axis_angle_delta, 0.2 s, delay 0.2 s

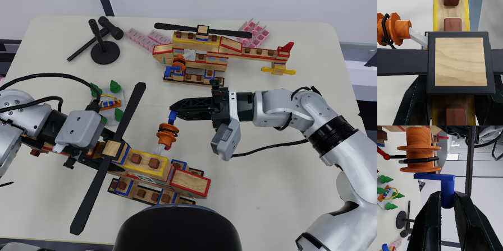R 278 18 295, 3 98 -18, 5 18 98, 12. L 194 109 274, -23 -78 -58, -96 28 0, 31. Camera 63 -5 700, 42 1 -91, 1 -100 0

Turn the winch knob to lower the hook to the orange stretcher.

right position: 0.9 2.4 -1.4; rotation: -0.78 0.14 -0.61 0.6; gripper: 0.0
left position: 0.1 0.0 0.0; rotation: -0.26 -0.55 0.79 0.1; gripper: 0.0
